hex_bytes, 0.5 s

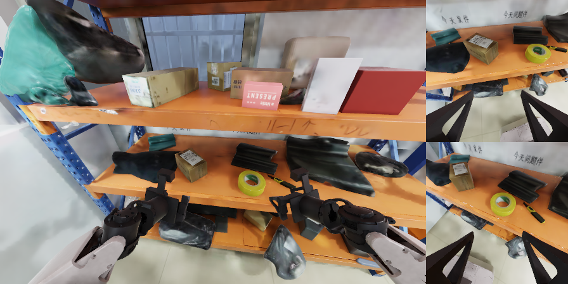R 241 413 286, -26 59 76, 94 0 33, 89. L -129 410 283, 24 58 78, 95 1 -30, 89. Base. Camera 608, 0 55 83, 100 0 0

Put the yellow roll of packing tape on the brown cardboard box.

80080080080080080003280080080080080080002193D8367E7
